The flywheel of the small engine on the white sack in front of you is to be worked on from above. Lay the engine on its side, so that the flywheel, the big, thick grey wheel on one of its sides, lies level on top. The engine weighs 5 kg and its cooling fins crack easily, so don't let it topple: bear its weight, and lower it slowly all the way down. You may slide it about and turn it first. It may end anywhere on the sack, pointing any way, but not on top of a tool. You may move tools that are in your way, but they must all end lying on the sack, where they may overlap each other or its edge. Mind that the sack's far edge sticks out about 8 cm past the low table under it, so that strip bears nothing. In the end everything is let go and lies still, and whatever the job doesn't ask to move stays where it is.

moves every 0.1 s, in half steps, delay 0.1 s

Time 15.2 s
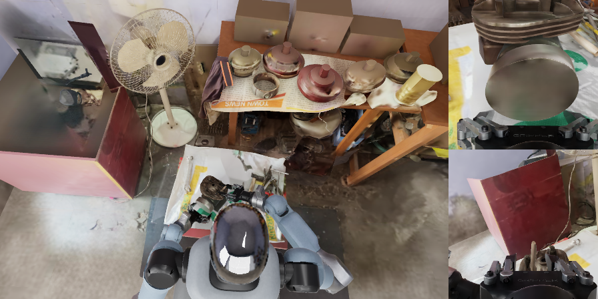C559 R499810377415535539548525584045e617785273 L483862369548562563580499440104e430787238

hold
hold
hold
hold
R501502503500500500460 L499500502500502500476
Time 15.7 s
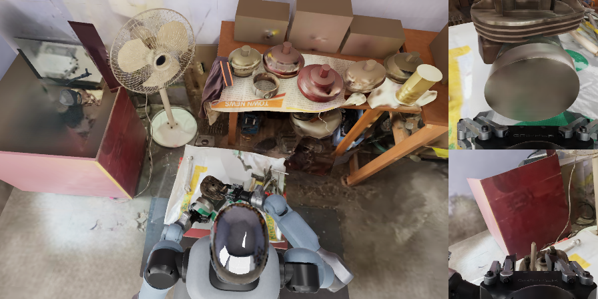C559 R499810377415535539548524584045e618784274 L483863370548562563580499440104e430787238

R501502503500500500460 L499500502500502500476
R500500500500500500464 L500500500502500501482
R498498499500500500484 L502496501502500501493
R498500499500500500493 L503494503501500498495
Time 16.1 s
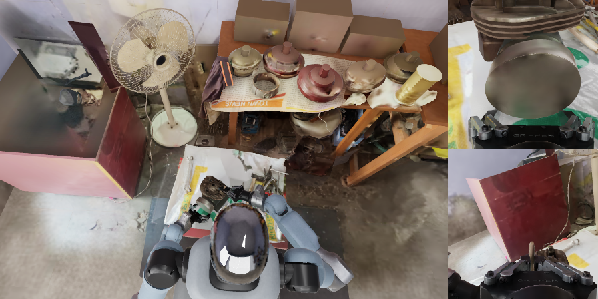C559 R500811377415535539549524584007e618784274 L482863369547562562580500440086e430787238

R498498499500500500493 L503494503501500498495
R498500499500500500493 L503494503
R498500499 L504490506502500501506
L507486510
